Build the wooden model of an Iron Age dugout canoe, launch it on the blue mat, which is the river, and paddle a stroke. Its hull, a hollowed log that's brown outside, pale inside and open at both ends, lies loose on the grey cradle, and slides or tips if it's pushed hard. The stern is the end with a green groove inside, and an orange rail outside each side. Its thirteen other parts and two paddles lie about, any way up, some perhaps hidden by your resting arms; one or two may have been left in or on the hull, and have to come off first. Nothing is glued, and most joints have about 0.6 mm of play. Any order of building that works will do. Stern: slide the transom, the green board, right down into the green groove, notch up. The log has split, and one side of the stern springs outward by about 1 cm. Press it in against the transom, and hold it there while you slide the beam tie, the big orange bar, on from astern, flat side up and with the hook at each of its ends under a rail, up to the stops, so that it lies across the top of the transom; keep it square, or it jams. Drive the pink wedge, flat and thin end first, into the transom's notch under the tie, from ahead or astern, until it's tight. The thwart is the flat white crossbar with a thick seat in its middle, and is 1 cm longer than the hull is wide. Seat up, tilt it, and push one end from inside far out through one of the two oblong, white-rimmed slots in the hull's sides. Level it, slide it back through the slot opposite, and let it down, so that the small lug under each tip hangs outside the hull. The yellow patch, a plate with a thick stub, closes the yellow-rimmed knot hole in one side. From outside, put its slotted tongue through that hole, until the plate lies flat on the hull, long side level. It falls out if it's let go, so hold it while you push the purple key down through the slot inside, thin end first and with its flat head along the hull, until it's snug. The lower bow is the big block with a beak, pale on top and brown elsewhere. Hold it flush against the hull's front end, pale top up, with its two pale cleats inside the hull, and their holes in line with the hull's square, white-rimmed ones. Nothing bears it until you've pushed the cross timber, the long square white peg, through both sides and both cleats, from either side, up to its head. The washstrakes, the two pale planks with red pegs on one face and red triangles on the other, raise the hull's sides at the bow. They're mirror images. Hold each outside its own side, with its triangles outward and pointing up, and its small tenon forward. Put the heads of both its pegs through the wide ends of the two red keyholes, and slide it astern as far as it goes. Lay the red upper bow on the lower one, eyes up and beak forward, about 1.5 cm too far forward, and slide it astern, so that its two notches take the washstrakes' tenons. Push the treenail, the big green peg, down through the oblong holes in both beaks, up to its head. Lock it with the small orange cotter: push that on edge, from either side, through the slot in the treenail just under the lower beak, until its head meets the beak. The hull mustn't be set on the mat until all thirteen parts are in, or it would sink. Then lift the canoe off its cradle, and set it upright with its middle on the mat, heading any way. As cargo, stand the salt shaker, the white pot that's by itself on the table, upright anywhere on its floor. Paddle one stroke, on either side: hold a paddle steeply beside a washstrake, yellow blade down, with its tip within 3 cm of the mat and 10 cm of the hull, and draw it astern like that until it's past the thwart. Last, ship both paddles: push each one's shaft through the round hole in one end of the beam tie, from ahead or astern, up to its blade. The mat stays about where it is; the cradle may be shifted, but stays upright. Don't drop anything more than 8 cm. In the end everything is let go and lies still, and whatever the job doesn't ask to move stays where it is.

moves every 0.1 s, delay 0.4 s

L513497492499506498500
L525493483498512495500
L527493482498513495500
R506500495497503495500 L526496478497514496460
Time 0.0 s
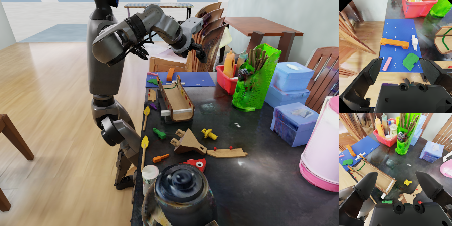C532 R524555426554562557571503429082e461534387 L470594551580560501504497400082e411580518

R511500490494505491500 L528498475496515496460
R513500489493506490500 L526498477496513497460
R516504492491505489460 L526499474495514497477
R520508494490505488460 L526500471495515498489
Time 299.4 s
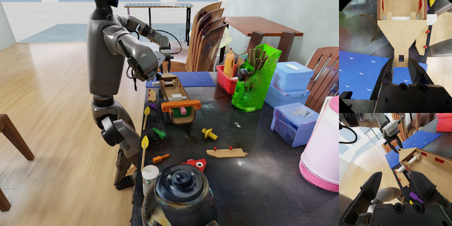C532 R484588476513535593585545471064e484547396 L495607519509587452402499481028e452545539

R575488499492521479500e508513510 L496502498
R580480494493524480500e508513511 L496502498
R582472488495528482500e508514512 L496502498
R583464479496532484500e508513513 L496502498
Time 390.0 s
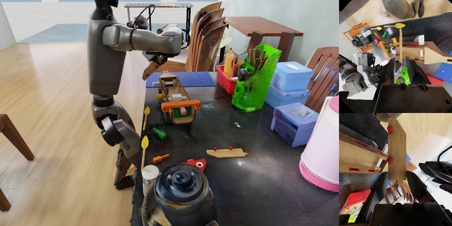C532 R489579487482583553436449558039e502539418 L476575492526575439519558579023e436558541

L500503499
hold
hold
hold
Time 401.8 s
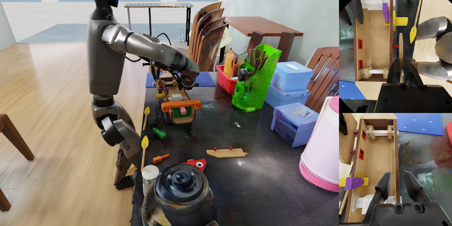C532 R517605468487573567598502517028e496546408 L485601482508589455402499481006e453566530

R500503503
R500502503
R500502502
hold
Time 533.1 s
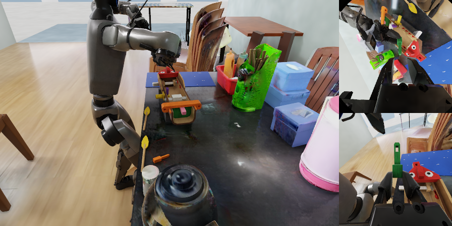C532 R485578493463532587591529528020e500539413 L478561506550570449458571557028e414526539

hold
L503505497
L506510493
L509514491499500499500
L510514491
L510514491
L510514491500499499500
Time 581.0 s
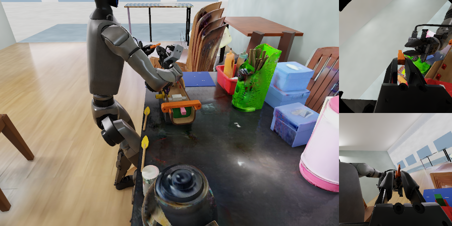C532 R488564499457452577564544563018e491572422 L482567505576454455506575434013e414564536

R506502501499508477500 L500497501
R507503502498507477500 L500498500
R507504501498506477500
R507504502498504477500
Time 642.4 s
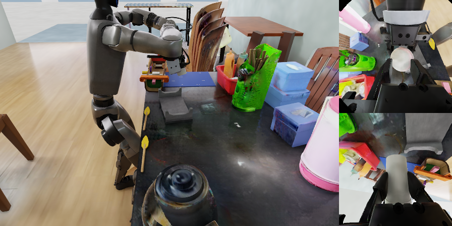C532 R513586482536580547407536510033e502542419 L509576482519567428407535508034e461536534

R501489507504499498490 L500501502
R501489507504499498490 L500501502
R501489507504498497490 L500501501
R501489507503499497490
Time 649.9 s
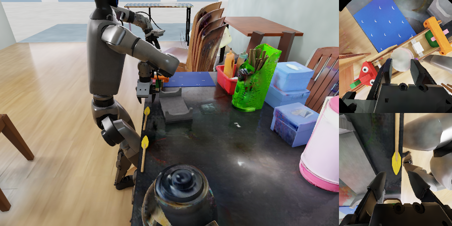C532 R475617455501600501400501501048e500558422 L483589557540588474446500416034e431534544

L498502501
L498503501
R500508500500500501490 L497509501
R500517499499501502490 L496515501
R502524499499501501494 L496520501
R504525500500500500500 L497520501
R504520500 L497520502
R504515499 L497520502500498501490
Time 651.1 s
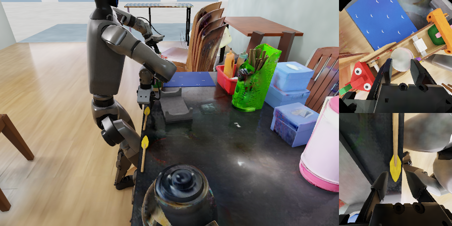C532 R475625455497600501400497502039e498563422 L482597556540588474446499416034e432537544

R500503498 L497510502
R500502498 L497511502
R500502498 L496510502
R500502498 L497509502
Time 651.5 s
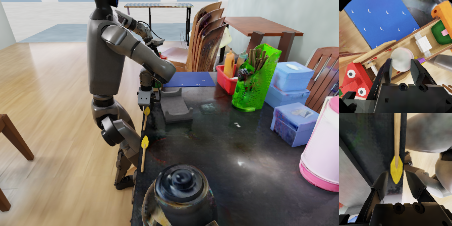C532 R475627456497600501400497501039e497564422 L482602556540588474447499416034e434540544

R500502498 L497508502
R501502498 L497507502
R501502498 L496507502
R501502498499500500462 L496505502
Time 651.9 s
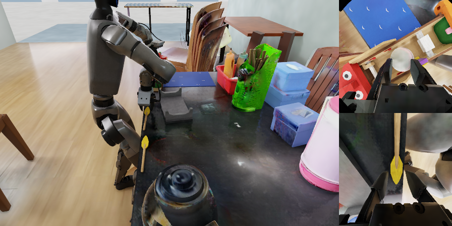C532 R475627456497600501400497501039e497564422 L482605556540588474447499415034e434541544

R500502498499500500462 L496504502
R501502498499500500476 L496503502
R501501498500500499476 L496503501
R501501498500500499476 L496503501
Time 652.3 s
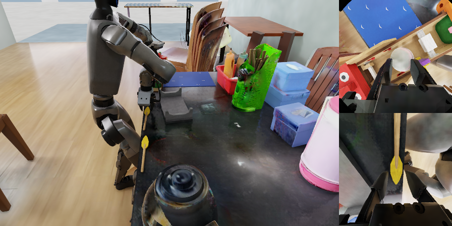C532 R475627456497600501400497501032e497564422 L482606556540588474447499415034e435542544

R501501498 L496503501
R501502498 L496503501
R501502498 L496503501
R501502498 L496503501
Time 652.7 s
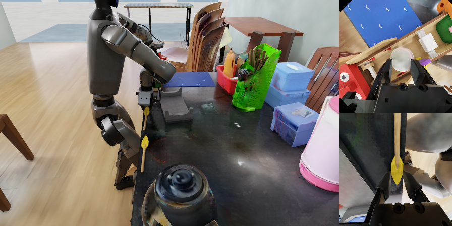C532 R475627455497600501400497501025e497564422 L482607557540588474447500415034e435542544

R501501498 L496503501
R501502498 L496503501
R501502498 L497502501
R502502498 L498501501
R501501498 L498501500
R501501498
R501501498
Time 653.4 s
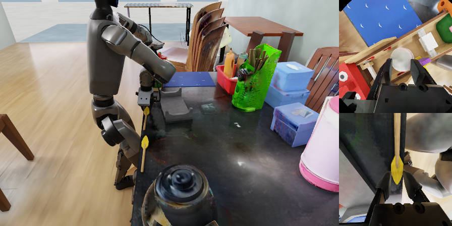C532 R475627456497600501400497501025e497564422 L481607557540588474447499415034e435543544

R502502498
R501502498 L498501501
R501502498
R501501498
R501501498
R501501498
R501501498
R501501498
R501501498
R500501498
R500501498
L502500500
L503501500
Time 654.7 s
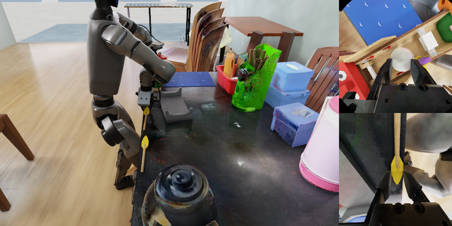C532 R475627456497600501400497501025e497564422 L481607557539588474447499415034e435543544

L503502500
L502502499
L500500500
hold
hold
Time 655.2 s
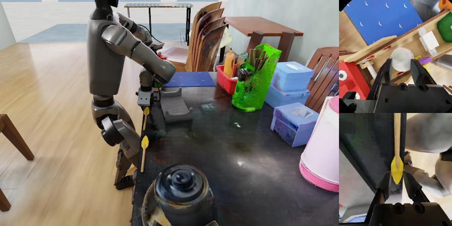C532 R475627456497600501400497501025e497564422 L481607557539588474448499415034e435543544

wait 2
R500495499
R500489499
R502478499
R502470502
R508473509503507505490
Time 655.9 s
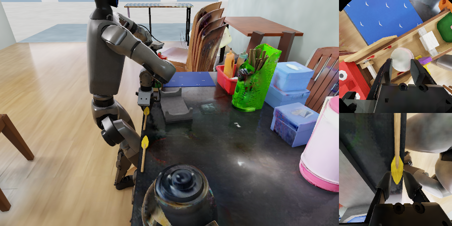C532 R475627455497600501400497501025e497563422 L481607557539588474448499415034e435543544

R511479516506514509490
R514484519509519511490
R516484522510520510490
R515484521511520510490
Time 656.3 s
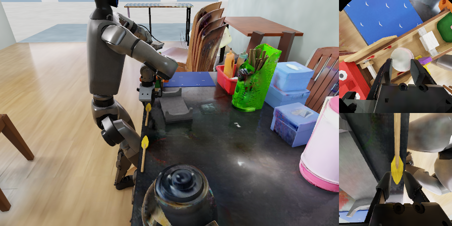C532 R477620455499600501400499502025e499559421 L481607557540588474448499415034e435543544

R514484520511520511490
R514483519512520510490
R513483519512520511490
R512483518513520511490
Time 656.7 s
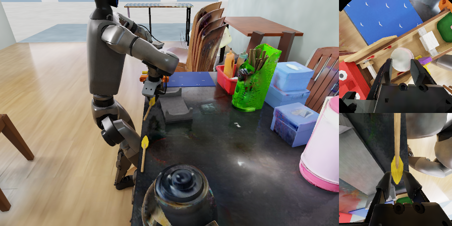C532 R482615459489599510403487521025e499555417 L481607557540588474447499415034e435543544

R513484518513520511490
R513484517513519510490
R513484518514519510490
R513484517514519511490
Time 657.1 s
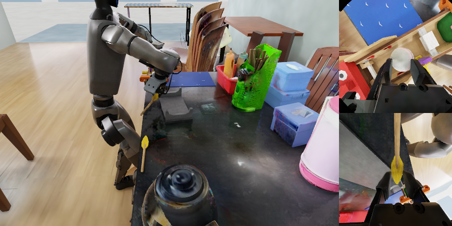C532 R486611464481595524413473541025e498552413 L481607557539588474447499415034e435543544

R514484516514519511490
R514484516514519510490
R514484515514519510490
R514484516515519510490
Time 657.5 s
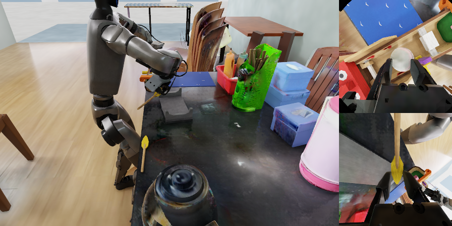C532 R489608468476589540428457554025e496551409 L481607557539588474447499415034e435543544

R515484515515519510490
R515485514515519510490
R516485514515519510490
R516486514515519511490
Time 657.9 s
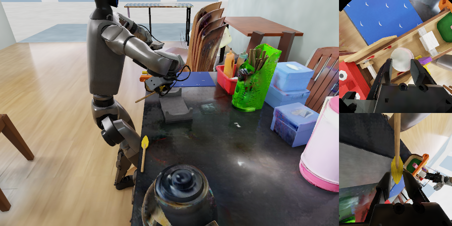C532 R492605471475579556447441561025e494551406 L481607557539588474447499415034e435543544

R516486513515519511490
R516486513515519510490 L501501500
R515486514515519510490 L502502500
R516486514515519510490 L501502500500500500532
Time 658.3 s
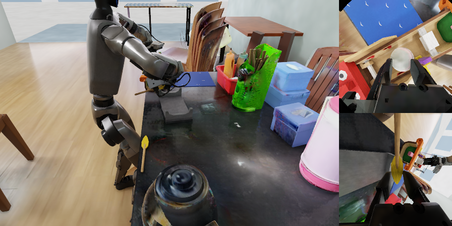C532 R494603474478569569466428561025e491552404 L481607557539588474447499415034e435543544

R516486513516518510490 L501502500500500500532
R516486512516518510490 L501501500500500500527
R517487512516518510490 L500500501500499500507
R518487511515518511490 L496492504
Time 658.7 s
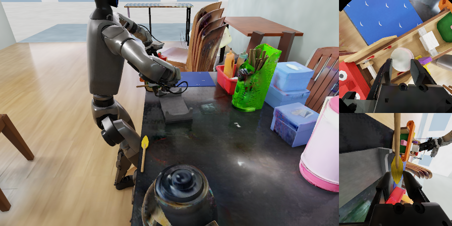C532 R498601477488554583492416554025e489555402 L481607557539588474447499415035e435543544

R519487511515518511490 L493485506
R519487510515518510490 L491479507
R519487510516518510490 L491478506
R520487509516518510490 L490478506
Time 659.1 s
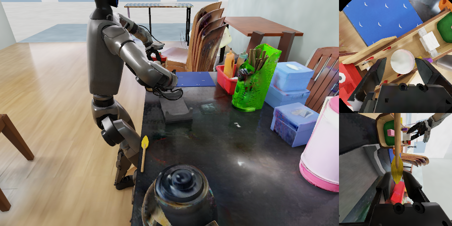C532 R501599481499540592513409539025e487559401 L481608557539588474447498415064e435543544

R520488509516518510490 L490478506
R520488507514517510490 L502481492497501495500
R519488506513515509490 L513483477494502489500
R516489504511512507490 L518486473493502488500
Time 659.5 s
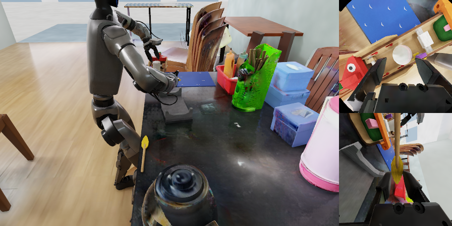C532 R506597484513526596532407520025e484563402 L479601559540588475448499415064e432539544

R515490505512512507490 L520484470492502486500
R516490505512513508490 L521484468491503485500
R515490505511511507490 L518484471492502486500
R515490504511511507490 L518484470491503486473
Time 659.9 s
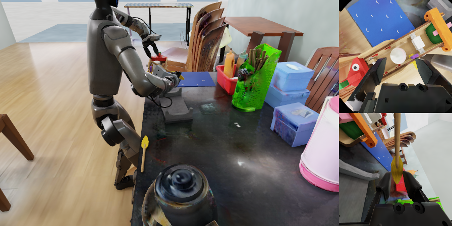C532 R510595486528515595545411501025e482568404 L479595556544585470446499416064e429536544

R516491504511512508490 L518482468491503486472
R515491504511511508490 L517483470492503486483
R515491503510511508490 L517482468493503486500
R515491503511510508490 L517482467493502486500
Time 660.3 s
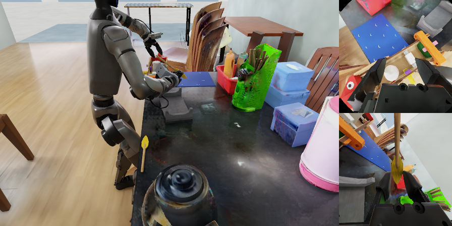C532 R514593488538507592552416485025e481572407 L485591546555574461443499418059e427535544

R514491503511510508490 L516481465492503486500
R514491503511510508490 L516481465492502486500
R514491503512510508490 L516480463492502486500
R514492504512510508490 L516480462492503486500
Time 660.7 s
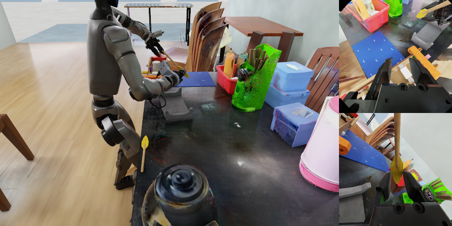C532 R518592490548502587557424470025e479576410 L491586535564561453440501420037e426535544

R511493502508507505490 L515481462491503485500e504512501
R507493500505504502490 L514483466491502486500e505514501
R504493499502502500490 L514481471493502486500
R503493500 L513480479496502487500
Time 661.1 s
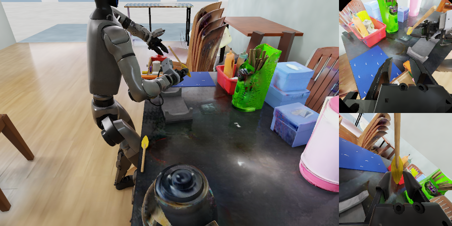C532 R521591491558498582561434456025e478579413 L496581523571547447438504421037e427536544

R502493501 L508487483496502490500
R502493501 L506491485496501492500
R502493501 L506491486497501492500
R502493501 L505492488497501493500
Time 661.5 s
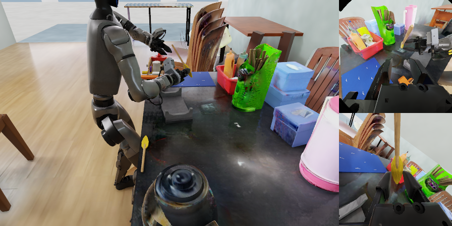C532 R523591492561497579561438451025e477580415 L500577512575531441437505422037e429540544

R502493501 L504493490498502494500
R501494501 L503494491498502495500
R501494501 L504494493498501495500
R501494501 L504494492498501495500
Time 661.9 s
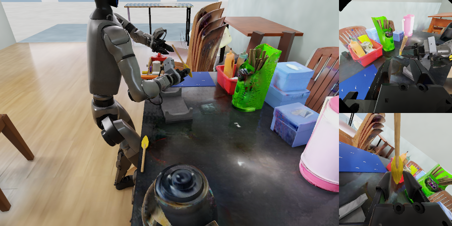C532 R523591491562497579561438451025e477580415 L503574507577522440437507423037e431543544

R501495501 L503495494498500496500
R501496501 L501496496
R501496501 L500497498
R501497501 L500497498
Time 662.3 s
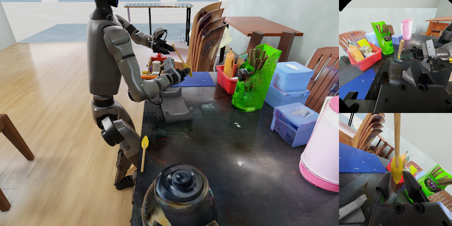C532 R523590491562497579561438450025e477580415 L504573504577516438436508424037e433545544

R501497501 L500497498
R501497501 L500497498
R501497501 L500497498
R501497501 L500497498
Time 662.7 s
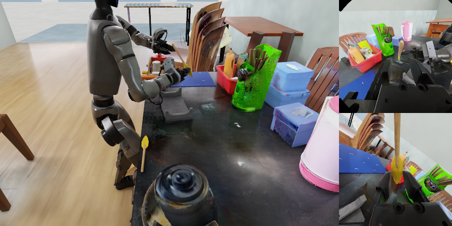C532 R523590491562497579560438450025e477580415 L504573504577514438437509423037e433546544

R501498500 L500497498
L500497498
L500498499
hold
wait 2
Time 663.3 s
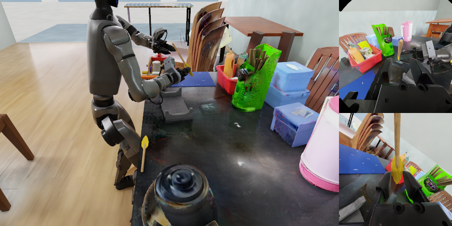C532 R523589492562496579560438449025e477580415 L504572503577514438437509423037e433546544

hold
L505501496
L510503493499500500500
L514504491
L514503493499500500500
L510501496
L509501497
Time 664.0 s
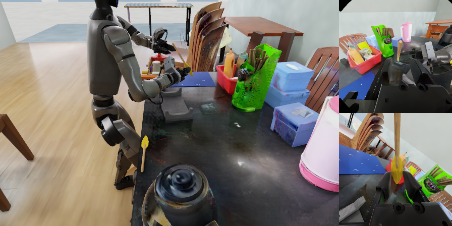C532 R523589492562496579560438449025e477580415 L505572502577512437436509424037e434546544

L508500497
L509500495500500499500
L507499497
L507499497
